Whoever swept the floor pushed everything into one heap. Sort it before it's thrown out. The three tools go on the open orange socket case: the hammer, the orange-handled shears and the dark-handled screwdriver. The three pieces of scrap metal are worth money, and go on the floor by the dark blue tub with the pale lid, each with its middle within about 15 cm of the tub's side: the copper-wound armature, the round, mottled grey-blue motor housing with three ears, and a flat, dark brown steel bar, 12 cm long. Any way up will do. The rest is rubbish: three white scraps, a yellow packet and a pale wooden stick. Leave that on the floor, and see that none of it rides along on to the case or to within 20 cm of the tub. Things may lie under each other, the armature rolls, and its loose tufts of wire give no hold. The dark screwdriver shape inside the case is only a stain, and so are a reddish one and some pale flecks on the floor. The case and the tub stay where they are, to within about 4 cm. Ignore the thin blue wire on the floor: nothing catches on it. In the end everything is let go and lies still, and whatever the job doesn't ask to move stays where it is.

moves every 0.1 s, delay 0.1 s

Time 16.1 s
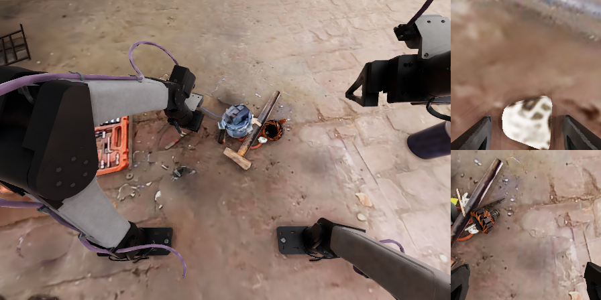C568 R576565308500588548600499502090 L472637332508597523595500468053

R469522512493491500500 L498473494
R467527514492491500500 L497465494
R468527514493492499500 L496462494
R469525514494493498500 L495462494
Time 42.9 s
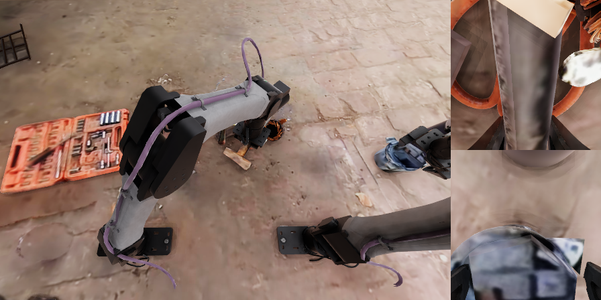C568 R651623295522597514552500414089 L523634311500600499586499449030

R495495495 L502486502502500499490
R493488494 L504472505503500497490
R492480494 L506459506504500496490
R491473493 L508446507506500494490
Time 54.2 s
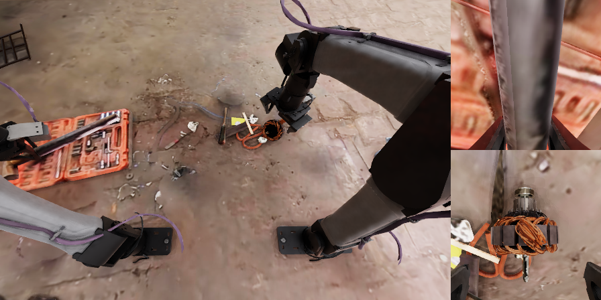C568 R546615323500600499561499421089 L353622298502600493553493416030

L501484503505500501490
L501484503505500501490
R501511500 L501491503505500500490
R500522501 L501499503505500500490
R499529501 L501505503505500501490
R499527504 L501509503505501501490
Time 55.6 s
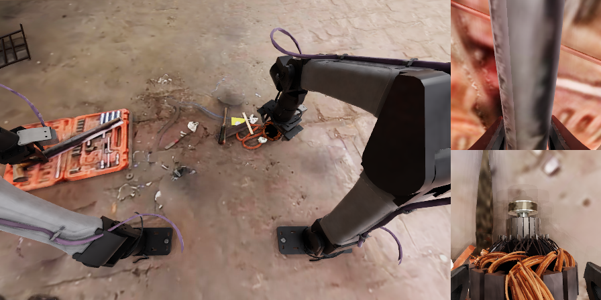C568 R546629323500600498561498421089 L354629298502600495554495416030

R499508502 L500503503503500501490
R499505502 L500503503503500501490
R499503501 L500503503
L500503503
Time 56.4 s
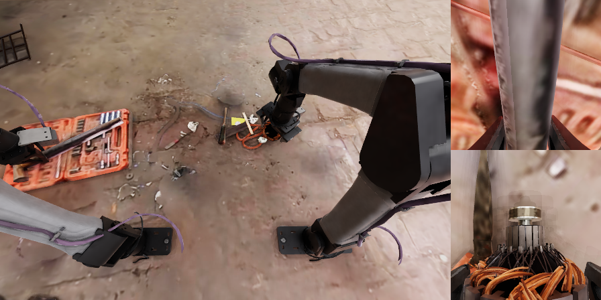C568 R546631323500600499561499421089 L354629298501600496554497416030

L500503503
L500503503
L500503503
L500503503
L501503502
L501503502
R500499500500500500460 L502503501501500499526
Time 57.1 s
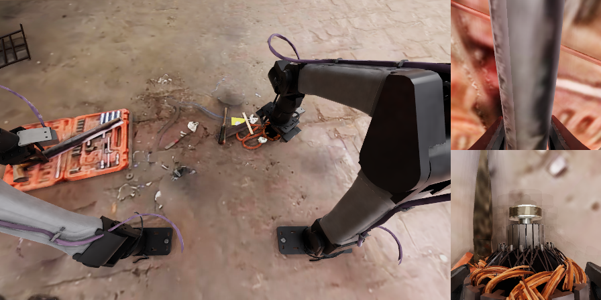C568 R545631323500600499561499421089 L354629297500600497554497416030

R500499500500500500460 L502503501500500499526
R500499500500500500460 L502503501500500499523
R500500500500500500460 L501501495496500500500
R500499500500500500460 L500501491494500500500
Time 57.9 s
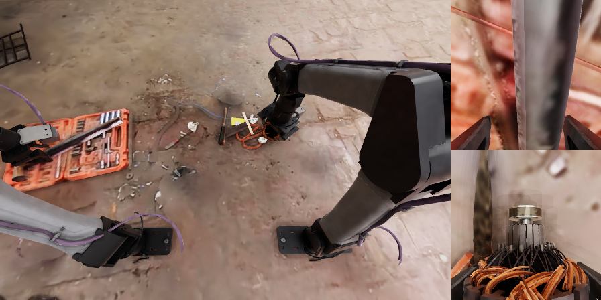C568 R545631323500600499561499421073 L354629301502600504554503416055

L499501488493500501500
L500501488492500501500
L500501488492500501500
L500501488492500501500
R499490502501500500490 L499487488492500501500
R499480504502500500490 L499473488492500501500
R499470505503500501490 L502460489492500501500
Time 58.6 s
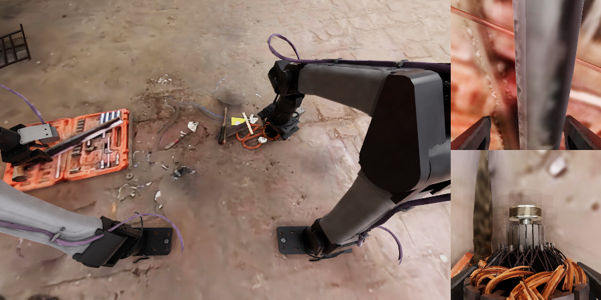C568 R545631323501600499561499421073 L354628301502600504554503416055

R498460507504500501490 L506453489493500501500
R500453509506501501490 L520458488493499500500
R502448509507501502490 L531462488493499499500
R508448504507501501490 L541471491494498499500
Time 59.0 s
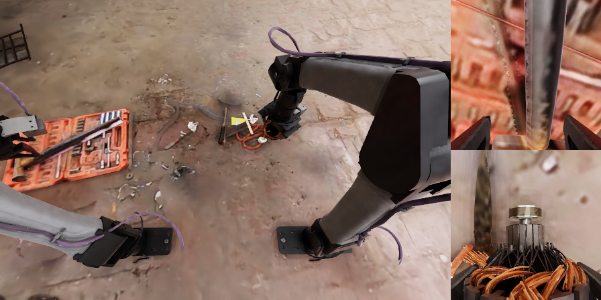C568 R545627322501600496561496421073 L354617302501600506554505416055

R514447500506502501490 L547482492493497498500
R519448498506502501490 L547490491493496498500
R523450497506502501490 L544492493494495500500
R525451496507501501490 L541491494495495501500
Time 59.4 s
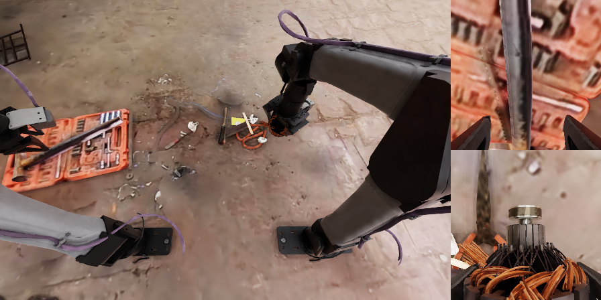C568 R548619321501600496559496420073 L369611304504600506553503415055

R523452496507500501490 L538490497497495502500
R522452496507500501490 L536489498497495503500
R522452497508500501490 L536491498497494503500
R523454496508500501490 L536492498497494503500
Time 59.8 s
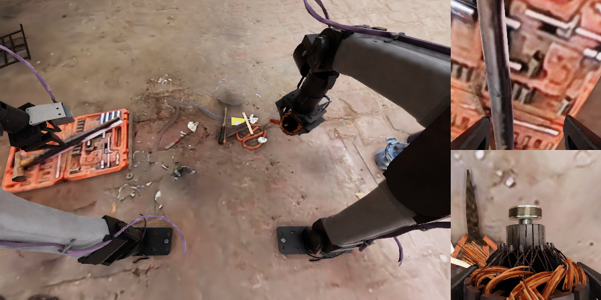C568 R556612319501600495557496418073 L384609305505600508554504416055

R525455494507500501490 L536492498497494503500
R526457493507500501490 L535492498497494503500
R526459492507500500490 L535492498497493503500
R526461491507500500490 L535492497498493503500
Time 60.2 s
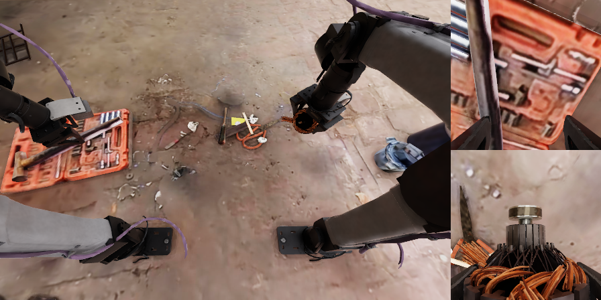C568 R563606316501600495554496416073 L398606308506599510556505417055

R527463491507500500490 L535492497498493504500
R529466491507500500490 L534492498498493504500
R530469491508501500490 L533492499498493504500
R529472491508500500490 L532494499498492504500
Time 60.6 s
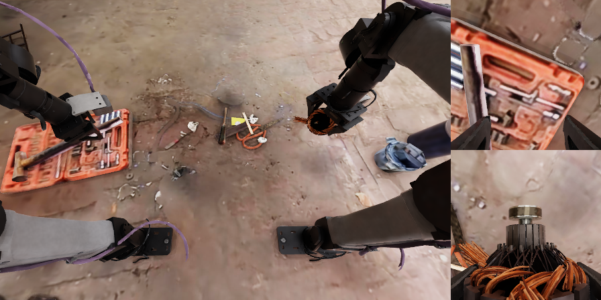C568 R572602313500600495552495414073 L412604310506599513557507418055

R528475490508500500490 L532494498497492504500
R528479489507500499490 L532494499498492504500
R528483488506500499490 L531493499498492505500
R527487487506499500490 L530494499498492505500
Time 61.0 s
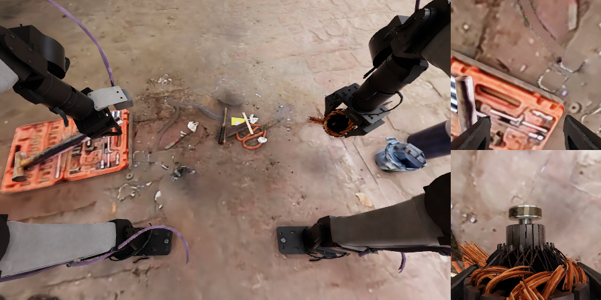C568 R582600310500600497548497412073 L426602312508599515558508419055

R527490488506499499490 L529493499499492506500
R525491490507499499490 L525494500499491507500
R522490494508499499490 L520494500499491507500
R519489497508498498490 L512495500499491508500
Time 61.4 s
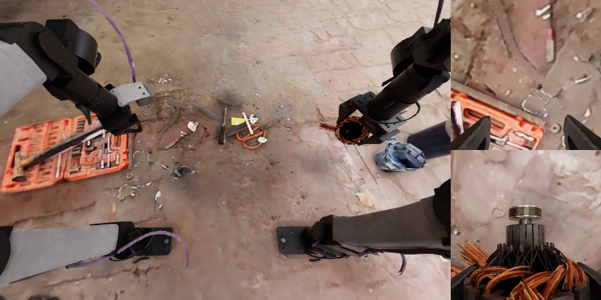C568 R590602305499600495546496411073 L441600313510598515560506420055

R512486500508498498490 L501495500499492509500
R510486501508498498490 L497494501500493509500
R509487500508498498490 L496494502501494509500
R510487499508499498490 L498493503501495509500
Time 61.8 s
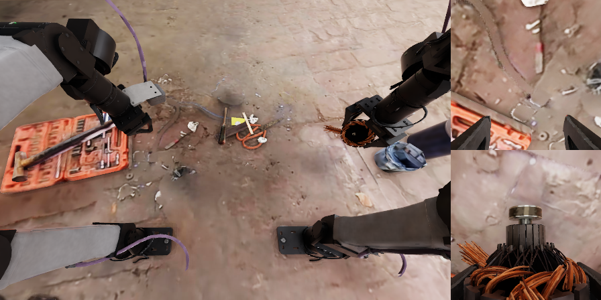C568 R594603304499600495546496411073 L447600313510598515563505422055

R510487499508500498490 L497493503501496509500
R509486501508499498490 L496492504501496509500
R508485502508499498490 L494492505502495509500
R508485501508499498490 L495493505502496509500
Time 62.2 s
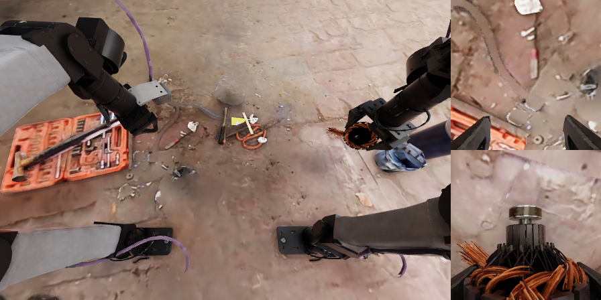C568 R596604303498600495545497411073 L450600313510598515563505423055

R507486501507499498490 L494494504501496509500
R505486502507499498490 L492494504501496510500
R504485502507499498490 L489494505501496510500
R503485503507499498490 L487495504501496510500
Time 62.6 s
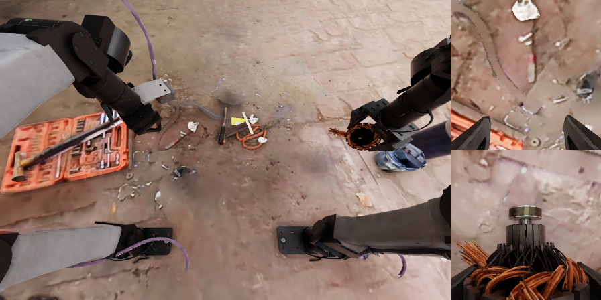C568 R598604302498600496545497411073 L452599313510598516564505423055

R503485503507499498490 L486496503501497509500
R503485503507499498490 L486497503500497509500
R503485503507499498490 L486497503500497509500
R503485503507499498490 L486497503500497509500
R503485502507500498490 L486497503500497509500
R502485502507500498490 L486497503500497509500
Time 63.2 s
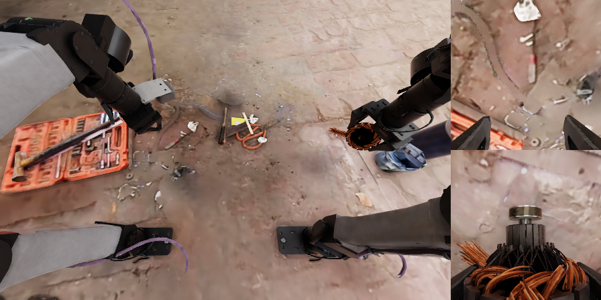C568 R598604302499600496545497411073 L452599313510598516564506424055

R502486502507500498490 L487498502500498508500
R501488503506499499490 L490500501500498507500
R501489503505499499490 L492501499499499505500
R501490503505499499490 L494502499499499504500
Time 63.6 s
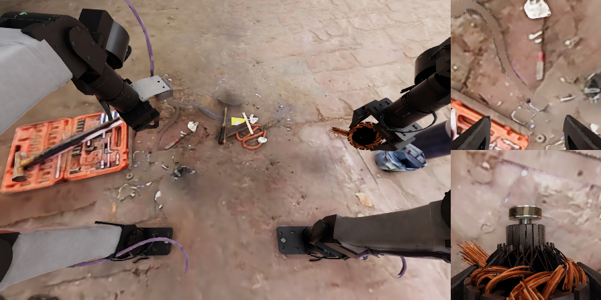C568 R598603302499600498545498411073 L451597314505598518565510425055

R501490503505500499490 L495501499499499504500
R501490503505500499490 L495501500499500504500
R501490503505500499490 L495501500499500504500
R501490503505500499490 L496501500499500503500
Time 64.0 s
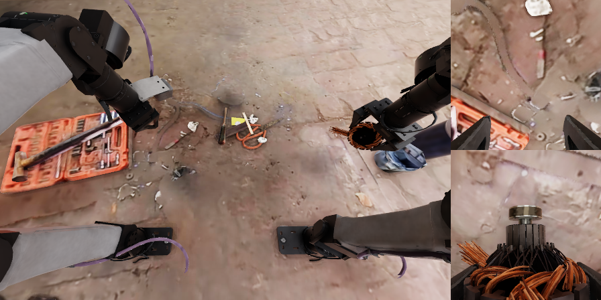C568 R598603302499600498545498411073 L450597314505598518566510425055

R501490503505500499490 L496501500500500503500
R501490503505500499490 L496501500500500503500
R500492503504500500490 L496501500500500503500
R500495503 L496501500499500503500
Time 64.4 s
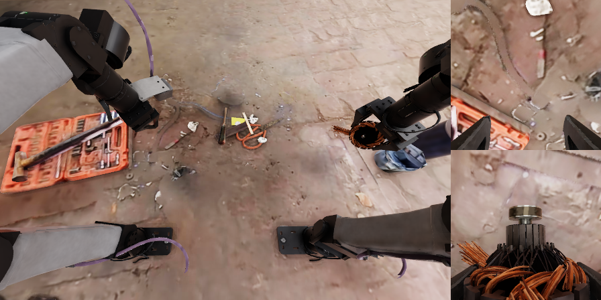C568 R598601302500600500545500411073 L450597314504598517566510425055

R500498503 L496501499499500503500
R500498503 L497501500
R501498503 L497501500
R501498503 L498501500
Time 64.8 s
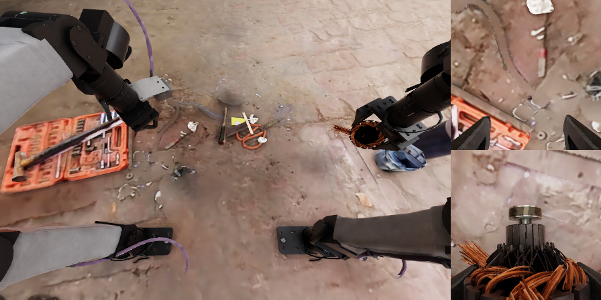C568 R598601302500600501545501411073 L450598314503598517566511425055

R501498503 L498501500
R500498503 L498501500
R500498503 L498501500
R500498503 L498501500
R501498503
R501498503
R501498502
R501498502
R501498502
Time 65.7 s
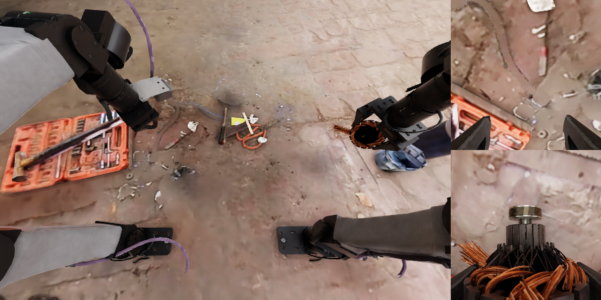C568 R598601302500600501545501411073 L449598314502599517566511425055

R501498502
R515498497502501499490 L507503501500497500490
R528499492503502499490 L515506503499494500490
R540499488503503499490 L520508504498491500493
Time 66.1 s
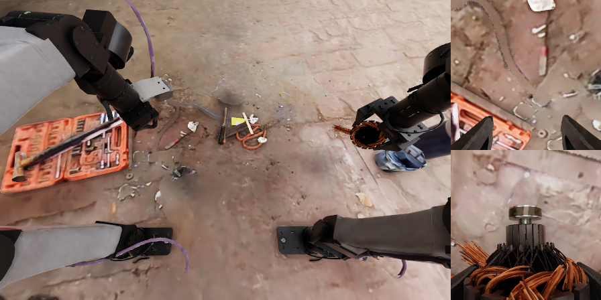C568 R600601302499600502544502410073 L450598314501599516566511426048

R543500487503503498490 L521509506498488500500
R542500490503501498490 L520508506499487500500
R542502492503500498490 L520507506499486500500
R543504493503500499490 L520507506499486499500
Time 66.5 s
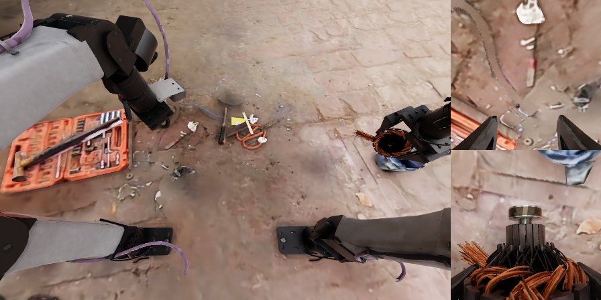C568 R613600295501600505538504407073 L458601315500599513571509430045

R543506493503500500490 L520508507499485499500
R543507492503501500490 L519508507499485500500
R543506493503501500490 L520508507499485500500
R544506493503501499490 L520508507499486500500
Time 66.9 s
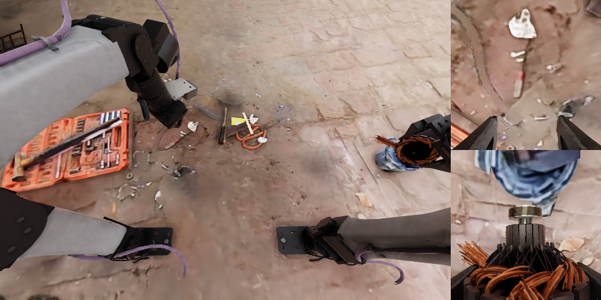C568 R627600290502600507533506406073 L465604317499599511578507438045

R544506493503500499490 L519508506499486500500
R544506493504500500490 L519509505499486500500
R544506492504501500490 L519509505498486500500
R544506492504501500490 L519509505498486500500
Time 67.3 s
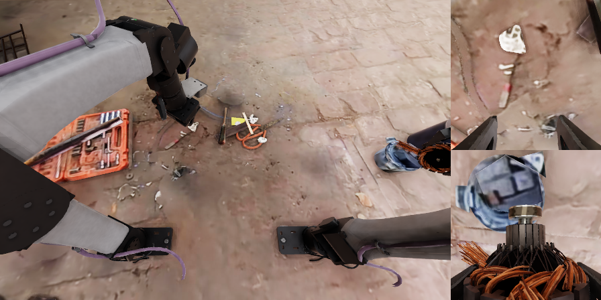C568 R641601285504600509530508405073 L473606319499600509584506447045

R542507492503501500490 L519509505498486500500
R541507492503501500490 L519509503498486500500
R541507492503501501490 L519509502497486500500
R541507491504502501490 L519510502497486500500
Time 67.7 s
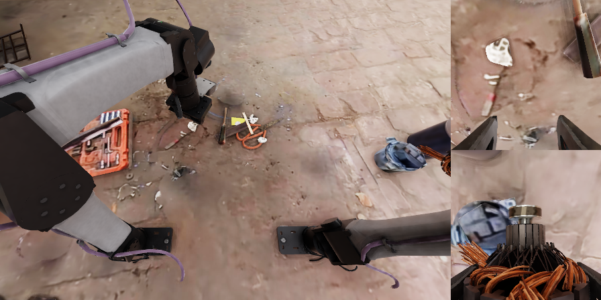C568 R655601280506599511526509404073 L480609321498600508590505456045

R542507490504502501490 L519510502497486499500
R540509490504502501490 L519510501496486499500
R539510490504502501490 L520510501496486499500
R534520493504502502490 L521510501496486499500
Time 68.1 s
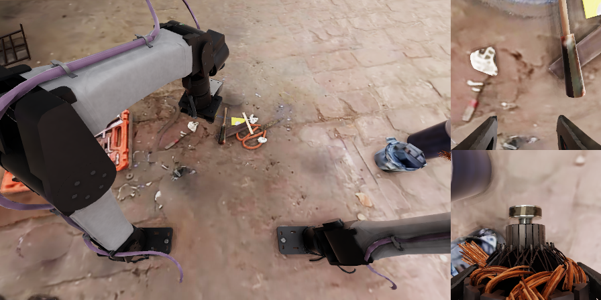C568 R669602275508599513522511403073 L487612323498600506594504467045

R530529495504501502490 L521511500496487499500
R519538499503500502490 L519510499496487499500
R511539503503499502490 L516509499496488499500
R508536507503499500490 L512508498496490499500
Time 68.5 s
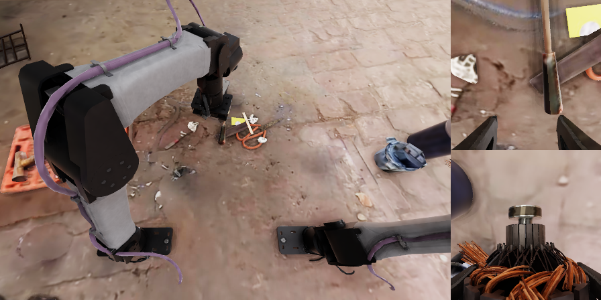C568 R677609271507599514518512402073 L494614325499600504597502477045

R506527508503499500490 L507506497496493499500
R506525508503499499490 L505506496496494500500
R506522508503499499490 L505506496496494500500
R504524508503499500490 L506506497497495500500
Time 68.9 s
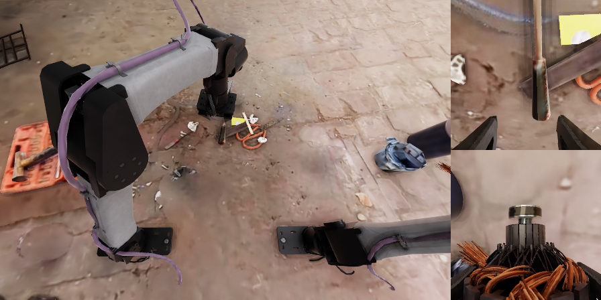C568 R678615271507599514519513403073 L497615325499600503599501483045

R503521507503499500490 L505506496497496500500
R503520507503499500490 L504505496497496500500
R503520507 L504505497497496500500
R502519507 L504505498497496500500
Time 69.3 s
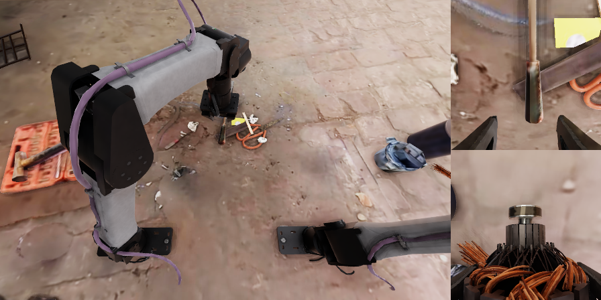C568 R678619271507599514519513403073 L499616325500600503599501487045

R502519507 L504506497497497500500
R502516506 L502506496497497500500
R501513506 L500505496497498500500
R501512506 L499504496497498500500
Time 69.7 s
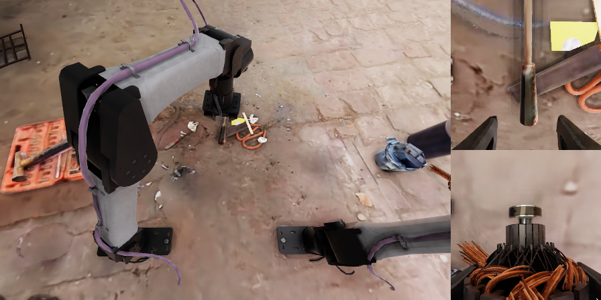C568 R678621271507599515519513403073 L501616326500600502599500489045

R500512506 L499504496497499500500
R500511506 L499504496497499501500
R500511506 L499504497
R500511506 L499504497
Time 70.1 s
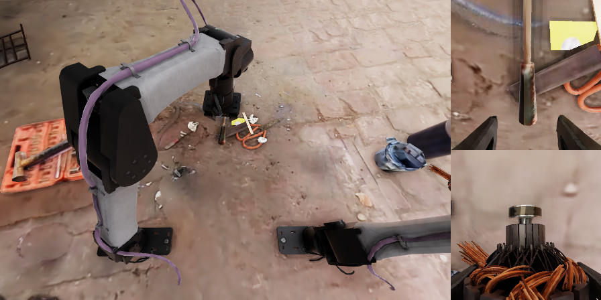C568 R679621271508599515519513403073 L501616326500600502599500489045

R500511506 L498504496
R500511506 L498504495
R500511506 L498504495
R500511505 L499504496
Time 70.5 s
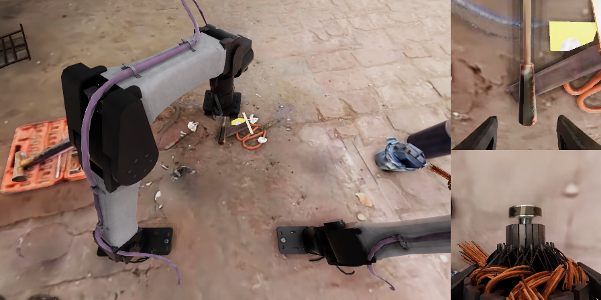C568 R679621272508599515519514403073 L501616326500600502599500489045

R499509504 L498504496
R499506502 L499504496
R499503502 L499504496
R500501501 L499504496
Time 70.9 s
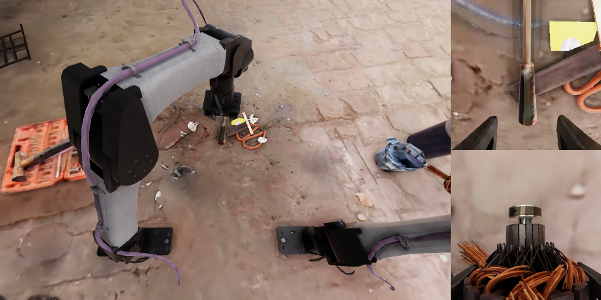C568 R679624272507598516519515403073 L501616326500600502599500489045

R499501501 L499504496
R499502501 L499504496
R499502501 L499504496
R499502501 L499504496
R499502501 L499503497
R499501501 L499502498
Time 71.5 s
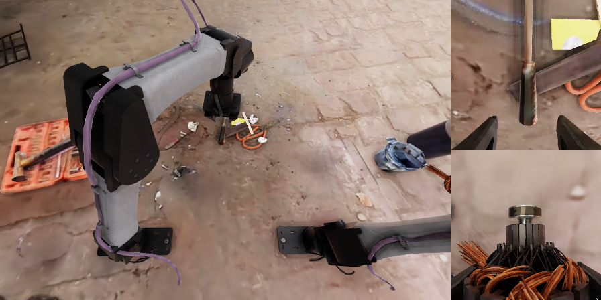C568 R679624272507598517519515403073 L501617325500600501599500490045

L499502498
L499502498
L499502498
L499502498
L499502498
L499502498
L499502498
L499502499
L499502499
L499502499
L499501499
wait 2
R500506501 L499512499
R500513501 L500523499
R500518500 L500531500
R501519499 L502530502
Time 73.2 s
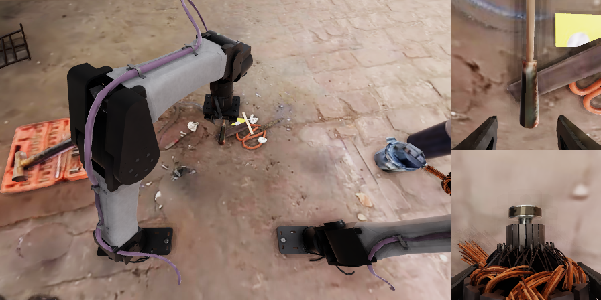C568 R678626272506598517519515403073 L500621324499600499599501490045

R502516500 L504525504
R503510501 L504516505503500498500
R503507501 L504513505503500498500
R503506501 L504512504
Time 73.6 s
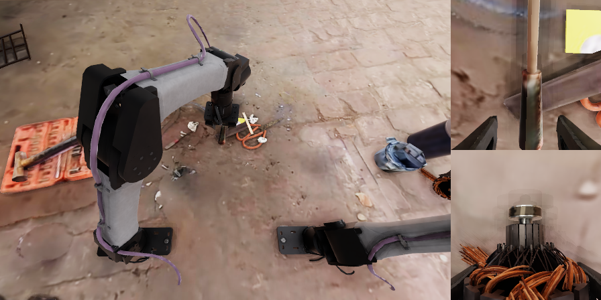C568 R678630272505598517519515403073 L500628324498600498599501490045

R502507500 L503513503
R500508500 L502514501
R500509500 L501514501
R500511500 L501513501
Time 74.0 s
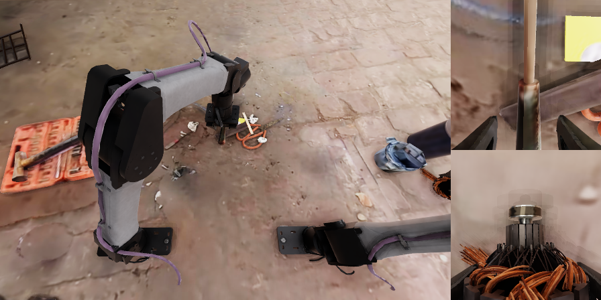C568 R678631272506598517519515403073 L501630325499600499599501490045

R500512500 L502512501
R500512500 L501509501
R500512500 L501506501
R500512499 L501504500
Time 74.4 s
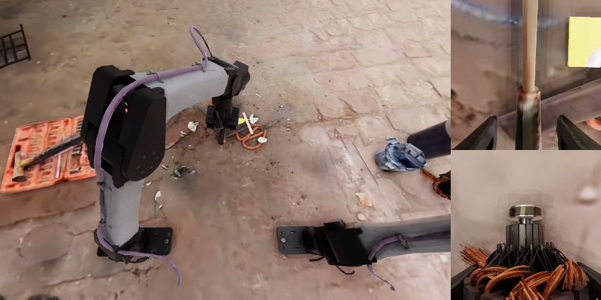C568 R678631272506598517519515403073 L501633325499600500599501490045

R500512500 L501504500
R500512500 L501504500
R500512500 L500504500
R500512499 L500504500
